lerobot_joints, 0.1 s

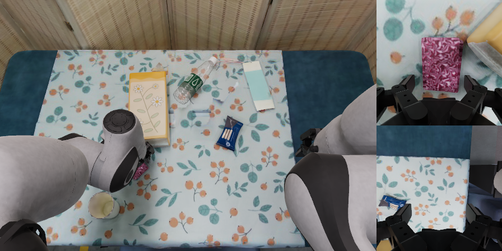R joints 1 -40 -1 -153 -1 113 46, 330 -253 302, -2 0 -100, -100 1 2, 85. L joints -11 17 -1 -146 8 157 -111, 421 165 19, -7 7 -100, 72 -69 -10, 79. Camera 201 -12 870, 40 1 -92, -1 -100 -1
{"right_j1.pos": 0.7, "right_j2.pos": -39.9, "right_j3.pos": -1.0, "right_j4.pos": -153.4, "right_j5.pos": -0.7, "right_j6.pos": 112.7, "right_j7.pos": 45.8, "right_grip.pos": 100, "left_j1.pos": -10.8, "left_j2.pos": 16.5, "left_j3.pos": -0.6, "left_j4.pos": -145.9, "left_j5.pos": 8.3, "left_j6.pos": 157.3, "left_j7.pos": -110.9, "left_grip.pos": 93}

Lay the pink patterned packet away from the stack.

{"right_j1.pos": 0.7, "right_j2.pos": -39.9, "right_j3.pos": -1.0, "right_j4.pos": -153.4, "right_j5.pos": -0.7, "right_j6.pos": 112.7, "right_j7.pos": 45.8, "right_grip.pos": 100, "left_j1.pos": -10.9, "left_j2.pos": 16.7, "left_j3.pos": -0.5, "left_j4.pos": -145.9, "left_j5.pos": 8.3, "left_j6.pos": 157.4, "left_j7.pos": -110.8, "left_grip.pos": 61}
